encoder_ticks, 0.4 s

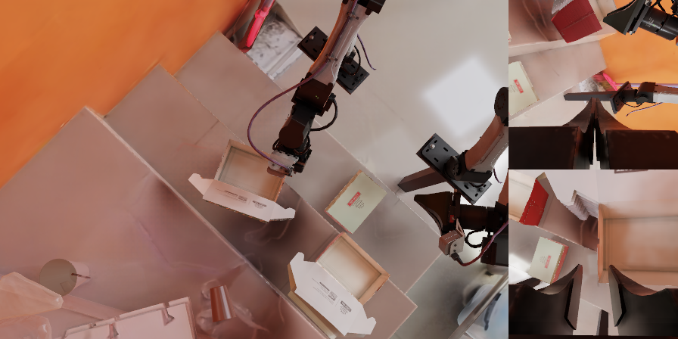R joints 16 78 44 -9 -9 1, 332 -104 233, 65 36 -67, 38 -92 -12, 33. L joints 38 64 48 -78 70 40, 186 181 326, 55 -76 -34, -30 -57 77, 0. Camera 522 -57 1543, -9 -8 -99, -69 73 0
2232,2934,2547,1945,1940,2059,33,2475,2781,2593,1163,2843,2499,0

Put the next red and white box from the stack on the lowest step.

2229,2974,2508,2030,1939,2056,33,2475,2781,2593,1164,2843,2496,0
